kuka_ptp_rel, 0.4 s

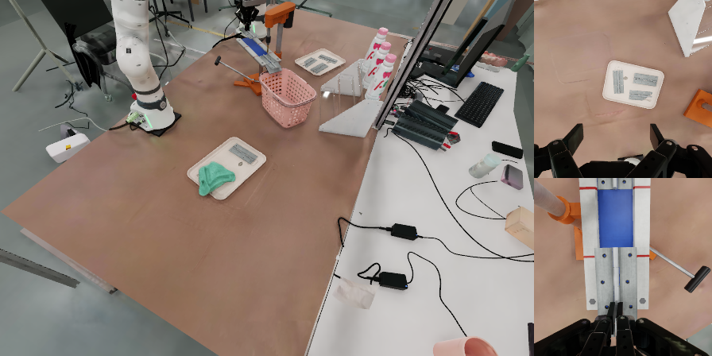R joints 44 17 34 -103 -10 116 114, 165 75 262, -1 -1 -100, -55 -83 1, 8. L joints -7 7 2 -80 0 83 5, 565 483 483, -6 -1 -100, -16 -99 2, 88. Camera 845 -1154 858, -22 54 -81, 90 44 5

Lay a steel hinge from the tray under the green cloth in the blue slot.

R: PTP_REL {A1 -0.20, A2 1.30, A3 -1.27, A4 -3.21, A5 -1.50, A6 4.46, A7 0.34}
R: GRIP(0.0)
L: PTP_REL {A1 -0.53, A2 -5.12, A3 -0.97, A4 -14.82, A5 0.47, A6 10.10, A7 11.93}
L: GRIP(44.8)
